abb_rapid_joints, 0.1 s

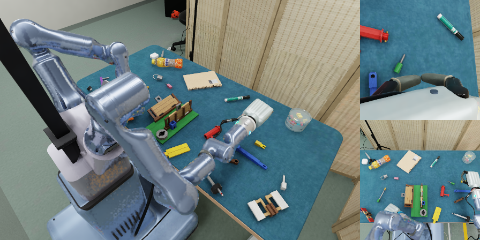R joints 4 -116 89 -79 -161 6 27, 507 -319 164, 41 40 -82, 90 -6 42, 0, tips -6 84 129, -3 111 135, -12 86 85, -30 85 81, -49 91 78. L joints -104 -123 -7 -69 -76 96 19, 272 184 15, -1 -1 -100, 52 85 -1, 21, tips -8 72 134, -6 118 140, 5 86 86, 23 87 81, 41 93 79. Camera -130 -521 780, 49 47 -73, 68 -73 0
T_ROB_R: MoveAbsJ [3.9,-115.5,88.7,-79.0,-161.5,6.1,27.3], vmax, fine, tool0;
T_ROB_R: g_MoveTo 0.0;
T_ROB_R: Set_thumb [-5.7,84.2,128.6];
T_ROB_R: Set_index [-3.5,110.7,135.4];
T_ROB_R: Set_middle [-12.1,85.9,85.2];
T_ROB_R: Set_ring [-30.1,85.5,80.6];
T_ROB_R: Set_little [-49.2,91.0,77.9];
T_ROB_L: MoveAbsJ [-104.3,-122.6,-7.1,-68.9,-75.9,96.4,19.3], vmax, fine, tool0;
T_ROB_L: g_MoveTo 20.8;
T_ROB_L: Set_thumb [-7.8,72.1,133.6];
T_ROB_L: Set_index [-6.0,118.1,140.5];
T_ROB_L: Set_middle [4.7,86.0,85.6];
T_ROB_L: Set_ring [22.6,87.0,81.1];
T_ROB_L: Set_little [41.2,93.4,78.5];

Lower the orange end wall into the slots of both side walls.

T_ROB_R: Set_thumb [-5.7,83.7,128.9];
T_ROB_R: Set_index [-3.4,110.6,135.3];
T_ROB_L: MoveAbsJ [-105.6,-117.8,-9.0,-75.3,-77.3,98.9,17.7], vmax, fine, tool0;
T_ROB_L: g_MoveTo 0.0;
T_ROB_L: Set_thumb [-7.8,72.0,133.6];
